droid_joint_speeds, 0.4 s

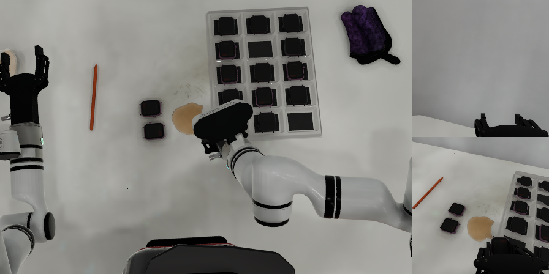R joints 37 108 -152 -96 7 69 70, 339 -48 54, 50 18 -85, 34 -94 0, 38. L joints -22 -119 157 11 -85 72 -13, 484 317 141, 100 7 -1, 7 -98 19, 62. Camera 96 -9 1033, 23 -1 -97, -6 -100 0

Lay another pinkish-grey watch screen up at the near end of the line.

[0.17, -0.25, -0.15, 0.00, 0.34, -0.56, -0.46, 0.60, 0.00, 0.00, 0.00, 0.00, 0.00, 0.00, 0.00, 0.00]
